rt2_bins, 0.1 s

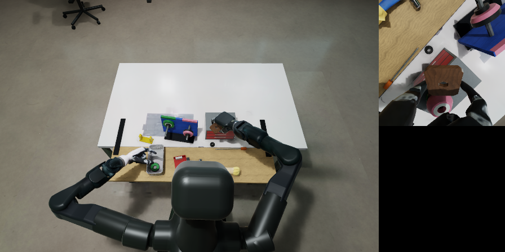R 569 -95 204, 22 15 -96, 67 70 26, 52, tips 8 83 176, 8 153 189, -5 90 119, -23 94 124, -42 95 121. L 384 238 178, -19 -88 -44, 95 -5 -30, 55, tips -14 101 166, -14 179 172, 1 110 113, 22 112 112, 38 116 113. Camera -89 12 1257, 53 4 -85, 4 -100 -1

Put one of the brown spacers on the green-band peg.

0 123 130 125 131 131 128 249 128 128 128 128 128 128 128 128 128 128 128 128 128 128 128 128 124 127 125 130 128 81 128 128 128 128 128 128 128 128 128 128 128 128 128 128 128
